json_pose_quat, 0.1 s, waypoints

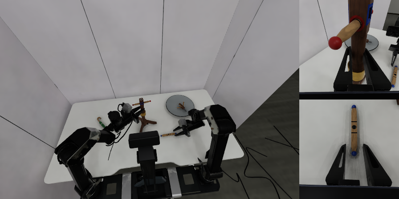R 252 -203 19, -3 82 -58, 100 4 1, 32. L 343 8 206, 58 -81 -1, -81 -58 1, 21. Camera -122 -13 809, 66 -4 -75, -10 -99 -3
{"right": {"position": [0.252, -0.203, 0.019], "rotation": [0.330, -0.612, -0.643, -0.321], "gripper": 0.032}, "left": {"position": [0.343, 0.008, 0.206], "rotation": [0.325, 0.632, -0.323, 0.626], "gripper": 0.021}}

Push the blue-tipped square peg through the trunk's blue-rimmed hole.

{"right": {"position": [0.251, -0.199, 0.016], "rotation": [0.333, -0.610, -0.644, -0.321], "gripper": 0.033}, "left": {"rotation": [0.325, 0.630, -0.325, 0.626], "gripper": 0.000}}
